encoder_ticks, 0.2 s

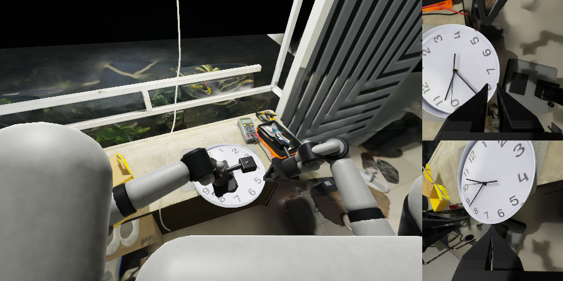R joints 8 26 5 -119 74 89 19, 425 -142 125, 16 53 -83, 18 -85 -50, 0. L joints -15 38 -54 -127 -5 61 -35, 386 -22 122, 11 -46 -88, -97 -23 0, 16. Torso joints 489. Base. Camera 66 61 684, 69 -2 -72, 0 -100 2
2141,2340,2100,699,2887,3064,2266,0,1877,2484,1434,604,1995,2742,1645,16,489,0,0,2048

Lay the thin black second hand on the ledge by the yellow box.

2141,2340,2100,699,2887,3064,2266,0,1877,2484,1434,604,1995,2742,1645,17,489,10,1,2044
